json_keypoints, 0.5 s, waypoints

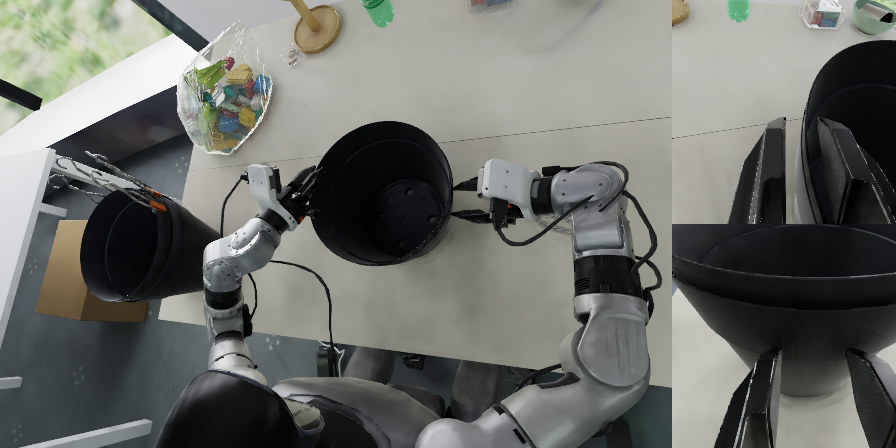R 329 -103 139, 3 95 -30, 100 -3 1, 34. L 372 130 184, 87 -31 -39, -25 -95 19, 16. Camera 155 -204 718, 20 46 -87, 13 -89 -44
{"right": {"points": [325.1, -216.8, 175.1, 302.5, -101.7, 138.4, 356.1, -103.5, 138.7]}, "left": {"points": [267.7, 166.3, 231.5, 367.2, 112.4, 187.8, 376.1, 146.7, 180.8]}}

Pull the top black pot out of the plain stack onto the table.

{"right": {"points": [325.5, -214.7, 173.2, 302.5, -99.7, 136.4, 356.1, -101.4, 136.5]}, "left": {"points": [267.7, 165.5, 232.1, 369.2, 120.0, 186.2, 374.1, 139.0, 182.3]}}
